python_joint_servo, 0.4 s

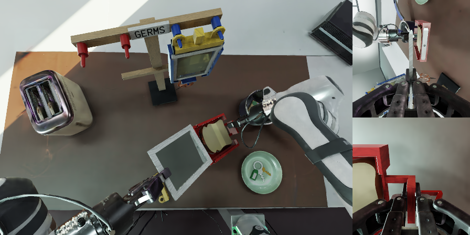R joints 5 12 -3 -112 33 108 -37, 536 -256 109, -23 50 -84, 35 -76 -55, 12. L joints -120 -75 54 -141 82 129 57, 385 24 367, 45 -69 -56, -24 51 -82, 6. Camera 470 4 763, 15 -2 -99, 0 -100 2
right.servo_j([0.085, 0.216, -0.059, -1.952, 0.571, 1.892, -0.640])
right.gripper.move(0.012)
left.servo_j([-2.094, -1.315, 0.935, -2.461, 1.430, 2.252, 0.999])
left.gripper.move(0.006)

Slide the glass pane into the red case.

right.gripper.move(0.000)
left.servo_j([-2.110, -1.284, 0.997, -2.476, 1.523, 2.303, 0.935])
left.gripper.move(0.000)
